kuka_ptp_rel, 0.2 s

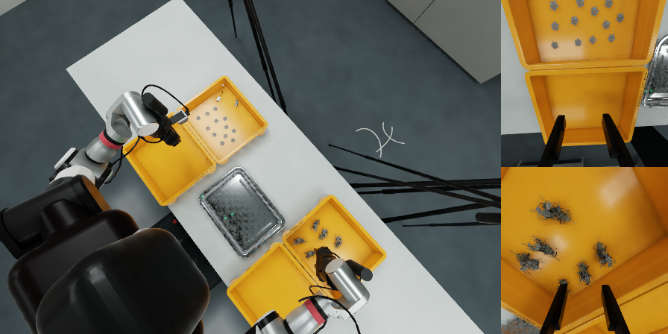R joints -42 -33 -8 -70 -32 92 -48, 384 -357 81, 12 -8 -99, -65 -76 -2, 50. L joints -8 38 25 -123 44 108 84, 240 399 184, 28 -4 -96, 0 -100 4, 49. Camera 301 -21 1019, 12 14 -98, 78 -63 0

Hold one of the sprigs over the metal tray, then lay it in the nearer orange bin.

R: PTP_REL {A1 -6.20, A2 3.78, A3 -0.51, A4 7.65, A5 3.86, A6 0.58, A7 1.58}
L: GRIP(49.2)
